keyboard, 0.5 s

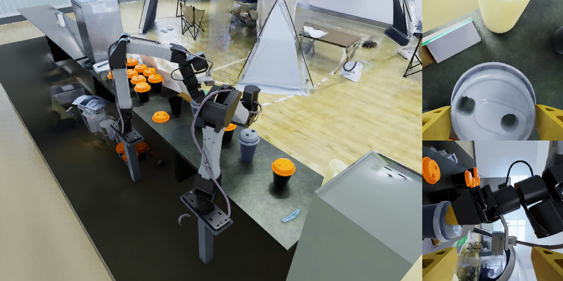R 25 624 1101, -76 0 65, 2 -100 2, 64. L -58 703 1228, 32 94 11, 31 0 -95, 72. Camera 852, 0 62 79, 100 0 0

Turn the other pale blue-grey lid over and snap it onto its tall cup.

L> d1 r7 l1 x3
